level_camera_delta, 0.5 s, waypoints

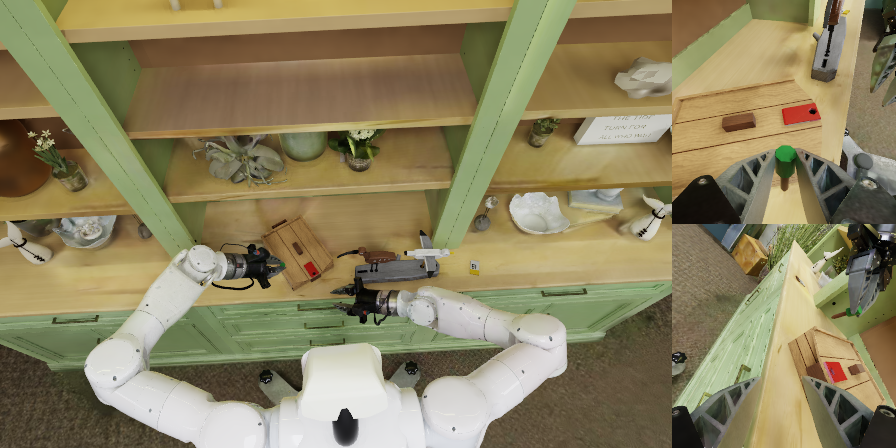R -26 1200 493, -87 41 26, -12 -70 70, 38. L -202 1134 573, 65 67 35, 40 8 -91, 15. Camera 1265, -2 84 54, 100 2 0

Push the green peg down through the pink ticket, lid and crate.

R500500500500500500501 L566500505506488469485
